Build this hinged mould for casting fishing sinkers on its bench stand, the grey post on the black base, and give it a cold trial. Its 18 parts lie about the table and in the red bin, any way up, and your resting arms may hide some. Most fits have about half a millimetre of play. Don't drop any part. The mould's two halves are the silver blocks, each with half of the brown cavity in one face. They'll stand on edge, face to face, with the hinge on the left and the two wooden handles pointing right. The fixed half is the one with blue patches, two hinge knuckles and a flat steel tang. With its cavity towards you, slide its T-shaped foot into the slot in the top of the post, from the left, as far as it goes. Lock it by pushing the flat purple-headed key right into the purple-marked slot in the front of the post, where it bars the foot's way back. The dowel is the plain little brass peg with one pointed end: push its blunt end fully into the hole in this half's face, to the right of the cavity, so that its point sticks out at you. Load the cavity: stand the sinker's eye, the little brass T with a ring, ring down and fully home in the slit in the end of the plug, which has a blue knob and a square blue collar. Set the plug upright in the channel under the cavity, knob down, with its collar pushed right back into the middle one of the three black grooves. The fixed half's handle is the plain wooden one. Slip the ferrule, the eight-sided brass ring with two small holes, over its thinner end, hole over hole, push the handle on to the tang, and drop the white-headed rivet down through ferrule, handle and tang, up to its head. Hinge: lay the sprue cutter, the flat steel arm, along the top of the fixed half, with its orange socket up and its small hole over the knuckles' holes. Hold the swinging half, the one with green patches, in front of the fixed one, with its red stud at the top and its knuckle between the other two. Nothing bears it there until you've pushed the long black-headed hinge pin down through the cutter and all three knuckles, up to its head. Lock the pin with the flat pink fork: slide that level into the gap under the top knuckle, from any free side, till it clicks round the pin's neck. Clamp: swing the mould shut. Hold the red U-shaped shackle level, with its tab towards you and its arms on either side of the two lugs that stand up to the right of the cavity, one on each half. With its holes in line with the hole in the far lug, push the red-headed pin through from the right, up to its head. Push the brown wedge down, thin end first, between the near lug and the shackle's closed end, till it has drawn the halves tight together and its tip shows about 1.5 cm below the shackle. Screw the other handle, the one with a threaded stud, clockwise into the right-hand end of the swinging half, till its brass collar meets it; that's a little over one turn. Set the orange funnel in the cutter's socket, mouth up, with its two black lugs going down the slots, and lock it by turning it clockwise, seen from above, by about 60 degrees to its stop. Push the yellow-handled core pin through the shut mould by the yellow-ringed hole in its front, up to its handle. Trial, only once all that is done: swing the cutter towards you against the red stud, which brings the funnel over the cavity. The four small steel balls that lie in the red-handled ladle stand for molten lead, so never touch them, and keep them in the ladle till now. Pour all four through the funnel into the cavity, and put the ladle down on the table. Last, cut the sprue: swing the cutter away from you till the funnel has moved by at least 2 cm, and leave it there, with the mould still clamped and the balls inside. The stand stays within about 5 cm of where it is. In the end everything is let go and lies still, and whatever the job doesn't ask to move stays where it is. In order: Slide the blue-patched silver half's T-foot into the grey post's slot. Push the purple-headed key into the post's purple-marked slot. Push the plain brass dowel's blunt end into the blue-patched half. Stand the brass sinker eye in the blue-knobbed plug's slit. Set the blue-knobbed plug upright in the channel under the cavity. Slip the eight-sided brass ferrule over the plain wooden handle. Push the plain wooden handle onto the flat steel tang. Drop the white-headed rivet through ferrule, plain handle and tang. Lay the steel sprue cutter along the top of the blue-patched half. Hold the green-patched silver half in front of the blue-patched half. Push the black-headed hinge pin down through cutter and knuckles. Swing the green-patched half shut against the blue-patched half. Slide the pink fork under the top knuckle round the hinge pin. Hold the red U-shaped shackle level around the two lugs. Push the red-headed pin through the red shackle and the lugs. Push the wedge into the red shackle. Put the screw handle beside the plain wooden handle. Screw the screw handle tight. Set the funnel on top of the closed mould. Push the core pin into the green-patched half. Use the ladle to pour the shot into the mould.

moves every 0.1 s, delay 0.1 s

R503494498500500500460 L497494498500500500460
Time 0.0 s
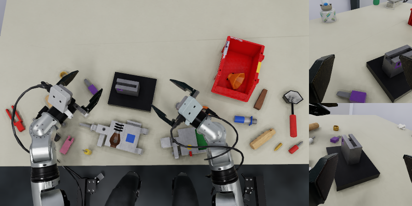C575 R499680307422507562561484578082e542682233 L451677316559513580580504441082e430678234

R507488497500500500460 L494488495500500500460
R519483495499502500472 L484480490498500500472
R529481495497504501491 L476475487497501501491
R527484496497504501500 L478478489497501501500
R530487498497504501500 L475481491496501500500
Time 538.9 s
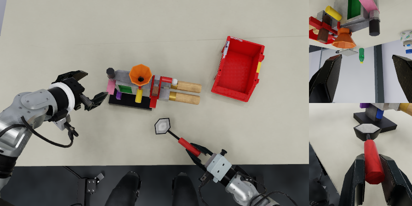C575 R518690271426521564564491576017e569645218 L463649302547571552426499568064e423616239

R506511497496503503490
R505509498496503503490
R504508498496503503490e500503503
R504508497496503502490e500501503
R505509496496503502490
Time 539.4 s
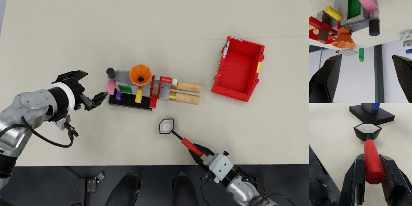C575 R520694272429523566567494574017e569647218 L463649302547571552426499568064e423616239

R504508496497502502490
R502503498498501503490
R500501497
R500501497
R499501497
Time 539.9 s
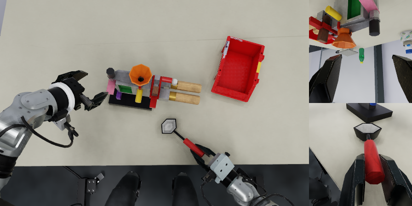C575 R522696271430524568569496572017e569647218 L463649302547571552426499568064e423616239

R500501497
R500501497
hold
hold
hold
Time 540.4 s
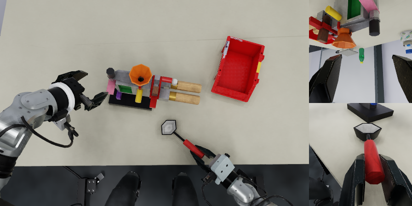C575 R521696271430524567569498572017e569648218 L463649302547571552426499568064e423616239

hold
R500502500
R500504500
R500505500
R500506500
R500506500
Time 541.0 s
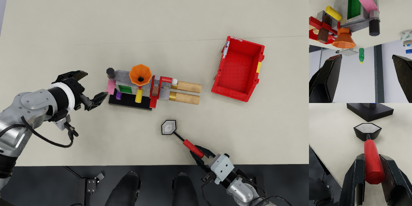C575 R522697271430523568569499572017e568649218 L463649302547571552426499568064e423616239

R500506499
R500505499
R501504498
R501504498
R501504498
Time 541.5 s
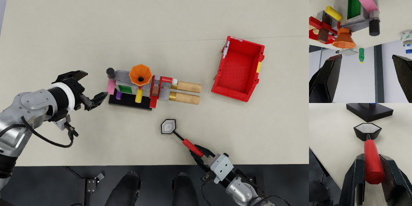C575 R521698271430521568569499572017e568651218 L463649302547571552426499568064e423616239

R501504498
R501504498
R500500500500500500490
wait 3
R500500500500500500514
R500500500500500500512
R500499500500500500509
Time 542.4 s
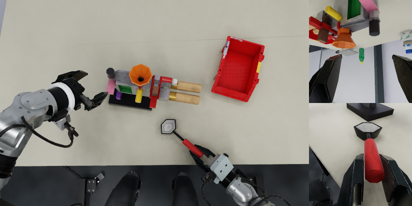C575 R521698271430522568569498572019e568651218 L463649302547571552426499568064e423616239

hold
hold
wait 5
R503493498500500500537
R507487496500500500537
R508482494500500501523
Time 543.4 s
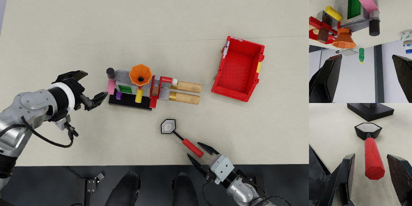C575 R522697270430523567569498573050e568649218 L463649302547571552426499568064e423616239

R507481494500500502505
R505481500501501500500
R504481506501501499500
R499481520500501497500
R496480531500500495500
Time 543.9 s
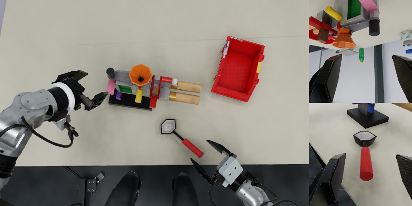C575 R525689270430523568569496573063e568640218 L463649302547571552426499568064e423616239

R494485530499500495500
R491486528498500496500
R487483529497499497500
R482478529496497497500
R480478525495496497500
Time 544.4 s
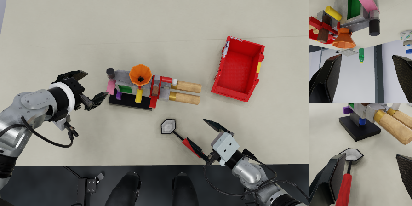C575 R522682282430527566567492574063e568637220 L463649302547571552426499568064e423616239

R479478522495495496500
R480477521496494496500
R481475524497493496500
R484474527497494495500
R483472531497495495500
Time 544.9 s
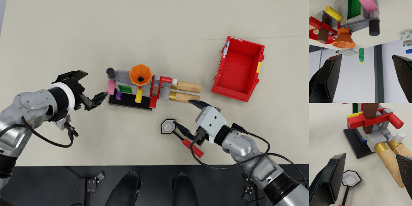C575 R511670293425535556557493582063e566638230 L463649302547571552426499568064e423616239

R483471534496496495500
R476471533494497496500
R471471530491497496500
R474484521492499496500
R482495515494501497500
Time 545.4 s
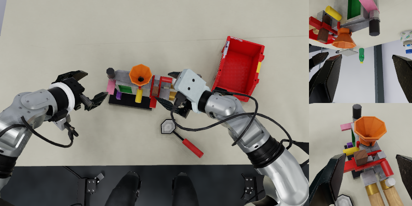C575 R498658305422544544548496588063e557638247 L463649302547571552426499568064e423616239

R488500510497501499500
R487497509
R489494508500500500500
R490493507
R491493506
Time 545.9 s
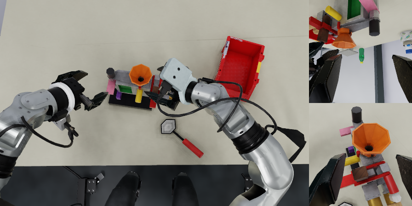C575 R493660308423548541547501588063e551637254 L463649302547571552426499568064e423616239

R490493505
R490492505501500500500
R491492505
R494492505
R496492503
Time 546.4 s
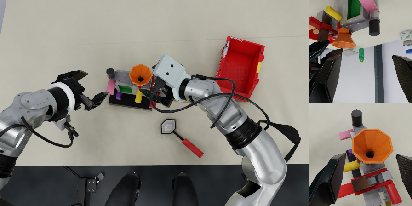C575 R490660310423550541547502588063e548637256 L463649302547571552426499568064e423616239

R497491502
R497491502
R497491502
R497491502
R498493502
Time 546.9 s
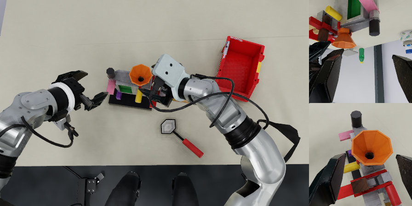C575 R489660310423550541548501588063e547637256 L463649302547571552426499568064e423616239

R498495501
R499496501
R499498500
hold
hold
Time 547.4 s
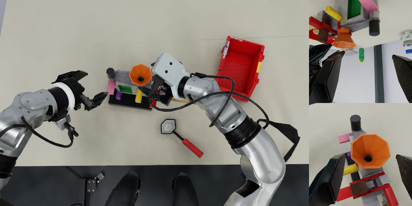C575 R489658311423549542548500588063e547636256 L463649302547571552426499568064e423616239

hold
R494503502501497501500
R490506504501496501500
R489508506501495501500
R494510505500497500500
R496509505
R496507504
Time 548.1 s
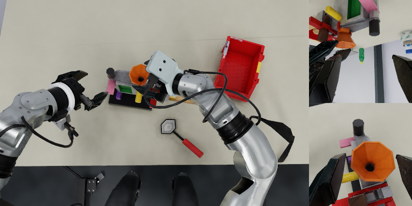C575 R485660312420547538543500590063e544638258 L463649302547571552426499568064e423616239

R495509503
R495509503
R495507503
R499506503
R501505502
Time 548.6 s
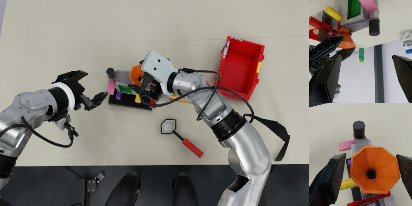C575 R482662313420546537542500591063e542639260 L463649302547571552426499568064e423616239

R501503501
R501503500
R501503500
R501503500
R501503500
hold
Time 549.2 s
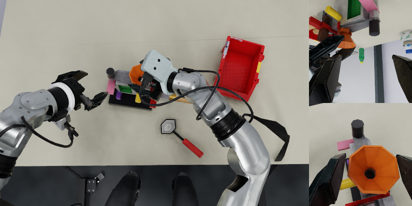C575 R482662314420547538542500591063e541639260 L463649302547571552426499568064e423616239

hold
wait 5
R502500503
R503500506500499499500
R502500509
R500499510
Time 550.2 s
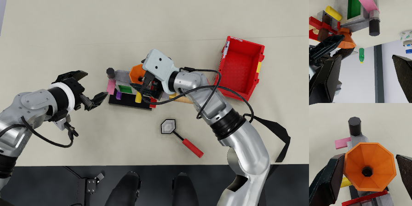C575 R483663315420547538543500590063e541639260 L463649302547571552426499568064e423616239

R499498511
R500498511
R499498510
R499498509
R498498509
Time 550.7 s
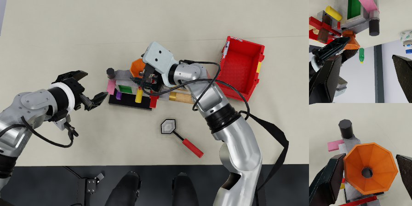C575 R483663319420547536542501591064e537638262 L463649302547571552426499568064e423616239

R498498509
R498498507
R499498504
R500498502
R499498501
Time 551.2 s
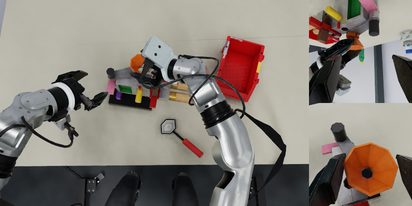C575 R483663322420547537542501591064e533638263 L463649302547571552426499568064e423616239

R499498500
hold
hold
hold
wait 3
R501499499500500500513
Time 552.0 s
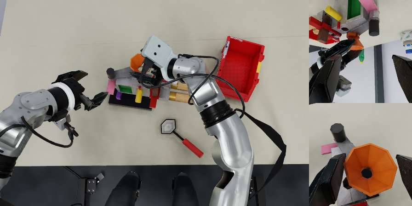C575 R483662322420548537542500591064e533638263 L463649302547571552426499568064e423616239

R503498498500500500513
R507494496500500500507
R510491494
R518487489501502503500
R523483484502503506500
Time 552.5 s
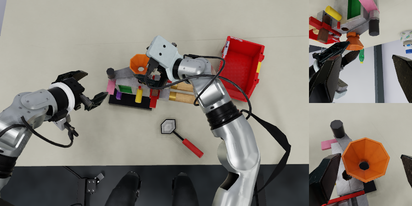C575 R487660321421548539543498590076e537637261 L463649302547571552426499568064e423616239

R527483480504505509500
R525485477504506510500
R519486479505504509500
R519486479505504509500
R522487478506504510500
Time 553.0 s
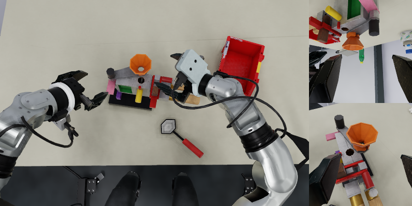C575 R500656314422540549552497585076e553638252 L463649302547571552426499568064e423616239

R527487478506506510500
R525487477506505510500
R526488477506504510500
R526490479506504509500
R525490479507503509500
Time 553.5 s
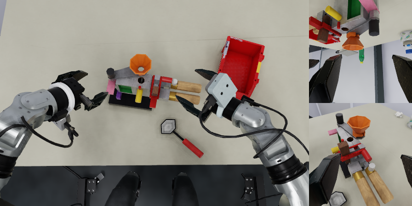C575 R515654304425528560561498579076e564637235 L463649302547571552426499568064e423616239

R523491480507503508500
R521492483506503507500
R513491489505502506500
R511494491504501505500
R512500492502502504500
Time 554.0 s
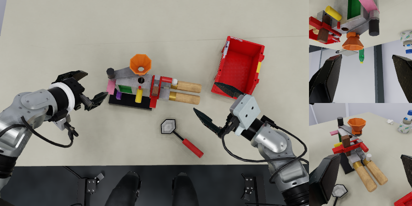C575 R523652296426518565565497576076e566631222 L463649302547571552426499568064e423616239

R513502492501502503500
R511501494500502503500
R510502495500502503500
R510503495500502503500
R510503495500502502500
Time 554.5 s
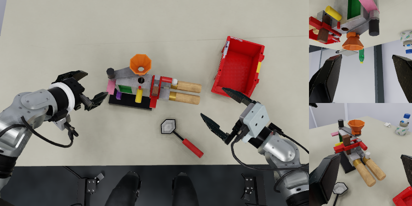C575 R528652293426512566566497575076e565627219 L463649302547571552426499568064e423616239

R510503496499503502500
R509503497499503501500
R506504498
R504504499
R503504500
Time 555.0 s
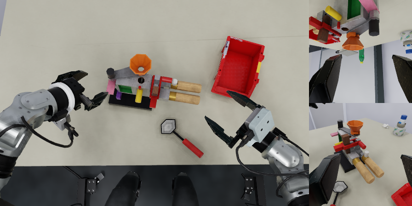C575 R530652291427511567567497574076e565625217 L463649302547571552426499568064e423616239

R504504500
R504504500
R503503500
R502501500
hold
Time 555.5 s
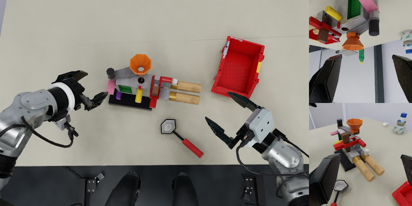C575 R530653291428511568568498573076e565625217 L463649302547571552426499568064e423616239

hold
hold
hold
hold
hold
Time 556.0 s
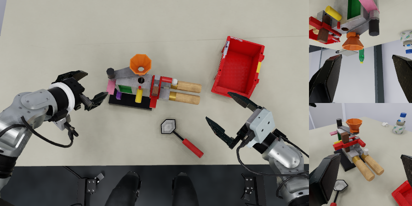C575 R531653291428511568568498573076e565625217 L463649302547571552426499568064e423616239

hold
hold
hold
hold
hold
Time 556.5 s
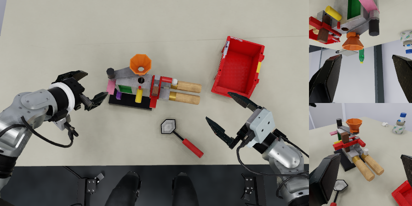C575 R531653291428511568568498573076e565625217 L463649302547571552426499568064e423616239

hold
hold
hold
